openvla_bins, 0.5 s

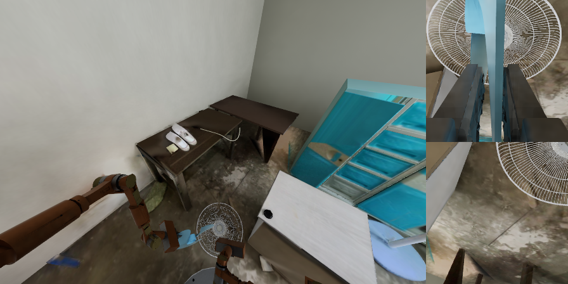R 135 636 764, 34 41 85, -94 5 34, 66. L -227 634 813, 40 55 73, -51 -53 68, 7. Base. Camera 1459, 0 -76 -65

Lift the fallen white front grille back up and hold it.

128 128 128 128 128 128 200 127 129 127 128 127 128 0 137 120 124
